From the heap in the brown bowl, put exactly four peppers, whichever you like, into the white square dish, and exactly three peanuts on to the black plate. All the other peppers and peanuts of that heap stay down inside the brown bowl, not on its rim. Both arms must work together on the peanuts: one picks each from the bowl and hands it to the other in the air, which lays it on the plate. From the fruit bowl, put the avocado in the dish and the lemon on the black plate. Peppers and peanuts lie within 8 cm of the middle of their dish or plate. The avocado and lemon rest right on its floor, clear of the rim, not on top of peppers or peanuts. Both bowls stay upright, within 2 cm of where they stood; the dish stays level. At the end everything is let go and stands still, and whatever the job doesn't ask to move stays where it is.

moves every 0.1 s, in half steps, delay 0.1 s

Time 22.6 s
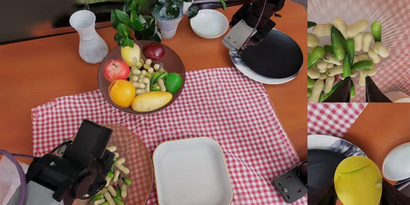C565 R575642370501598520429487569046 L470656277504597525546476586016

R564498528503516503500 L501504498
R574504532502520501500 L501504498
R563504525502516501500 L501504498
R565510526500516500500
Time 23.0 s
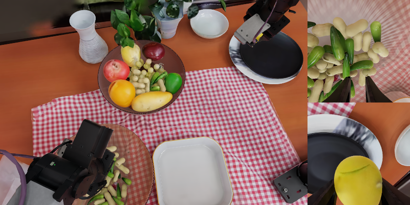C565 R586642374503598520437486576046 L470656277504597525546476586016

R566514529498516499500 L501504498
R577520535498518499500 L501504498
R565516532498516499500 L499504497
R566512535500516500500 L499504497
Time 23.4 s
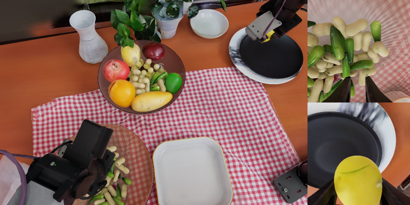C565 R597645377505598518445487582046 L470656277504597525546476586016

R566508540502516501500
R576510541500520500500
R565510532498516499500
R556532523492514499500
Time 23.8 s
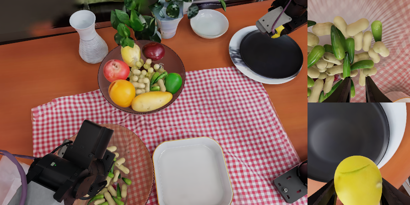C565 R606646382506598519452487587046 L470656277504597525545476586016

R546550513485512499500
R547566511481512499500
R536552507485508499500
R526548499485506499500
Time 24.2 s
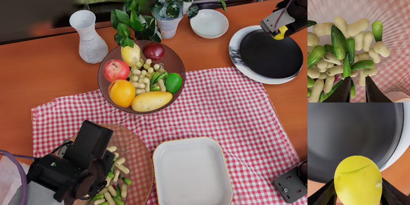C565 R613653385508599514458491590046 L470656277504597525545476586016

R513540494487504500500
R507542494487502500500
R507546494485502499500
R506540496487502500500
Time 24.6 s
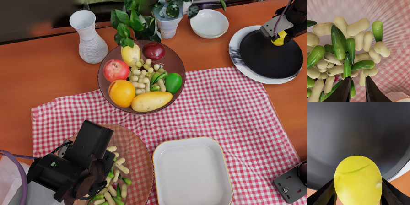C565 R617661385508599506461497592046 L470657277503597525545477586016

R505532498490502498500
R505518498494500500500
R505514498494500500500
R505514498494502500500
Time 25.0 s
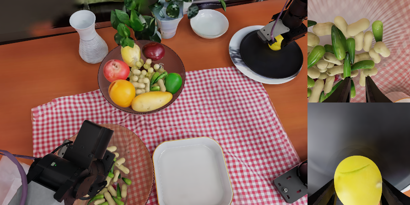C565 R617665384508600502461501592046 L470657277503597525545477586016

R506520496492502499500
R504520495492502499500
R504518495492500499500
R506516496494500500500
